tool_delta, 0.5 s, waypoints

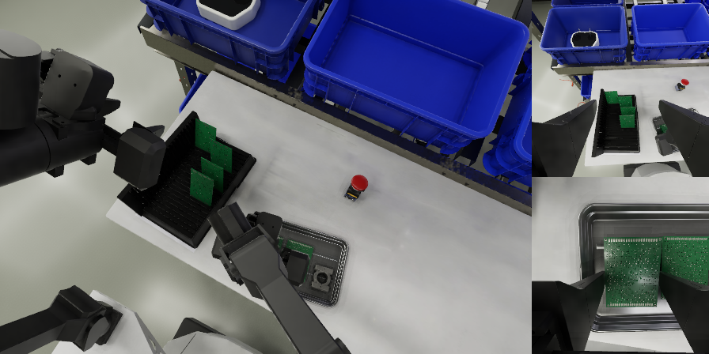R 5 745 132, 11 96 26, 95 -3 -31, 57. L -169 389 246, 38 66 64, 86 1 -52, 71. Camera 770, 1 92 39, 100 -1 0

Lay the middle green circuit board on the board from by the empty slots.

R499501501500500500515 L500500500500500500501
